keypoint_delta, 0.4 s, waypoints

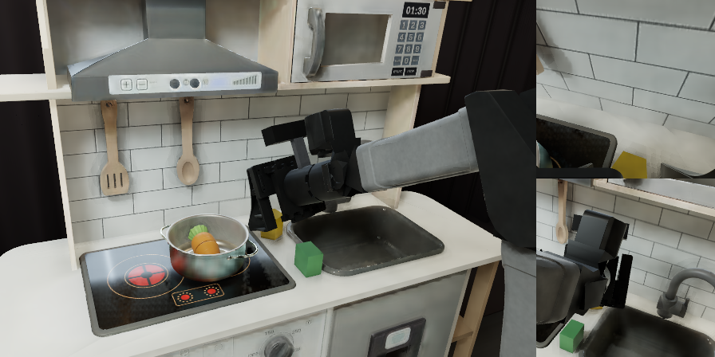R 26 373 689, -57 49 66, 75 0 66, 74. Camera 402, 2 39 92, 100 -6 0

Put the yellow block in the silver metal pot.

R500501500534499530466499471
